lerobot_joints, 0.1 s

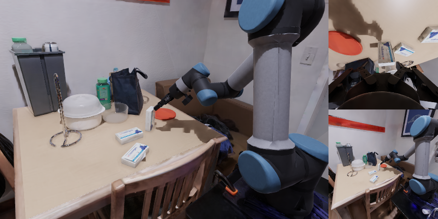R joints -200 -72 124 -170 -57 142, 619 61 136, 56 37 -74, -47 88 8, 85. Camera -61 643 526, 67 -61 -41, -65 -76 6
{"j1.pos": -199.8, "j2.pos": -72.0, "j3.pos": 123.7, "j4.pos": -170.4, "j5.pos": -57.5, "j6.pos": 142.5, "grip.pos": 100}

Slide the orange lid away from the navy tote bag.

{"j1.pos": -203.4, "j2.pos": -66.5, "j3.pos": 106.4, "j4.pos": -141.5, "j5.pos": -56.4, "j6.pos": 148.7, "grip.pos": 100}
